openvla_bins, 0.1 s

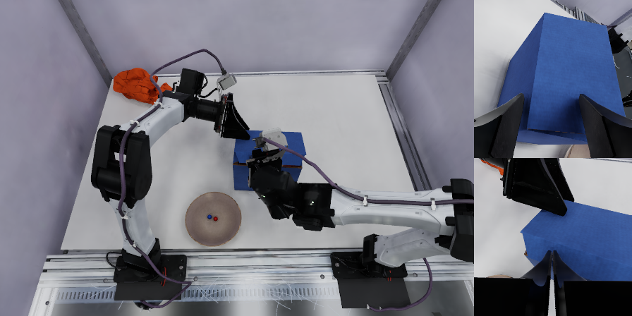R 40 0 728, -29 -68 67, 96 -22 19, 0. L 24 -79 813, 98 19 8, 0 41 -91, 64. Camera 855, -2 -50 -86

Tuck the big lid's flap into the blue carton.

128 127 129 128 128 128 0 128 128 128 128 128 128 196
